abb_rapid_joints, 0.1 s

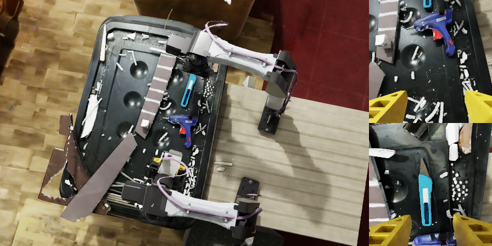R joints -2 103 94 -82 -1 86, 328 -202 114, -1 2 -100, -100 -3 1, 43. L joints 8 99 93 -87 34 98, 310 141 162, 4 -57 -82, -100 -2 -3, 60. Camera 264 114 1259, 4 -11 -99, -95 -32 0
T_ROB_R: MoveAbsJ [-2.2,103.0,94.0,-81.8,-1.4,85.9], vmax, fine, tool0;
T_ROB_R: g_MoveTo 42.6;
T_ROB_L: MoveAbsJ [7.7,98.5,93.5,-87.4,34.5,98.0], vmax, fine, tool0;
T_ROB_L: g_MoveTo 60.0;

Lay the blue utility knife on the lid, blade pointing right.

Stop;
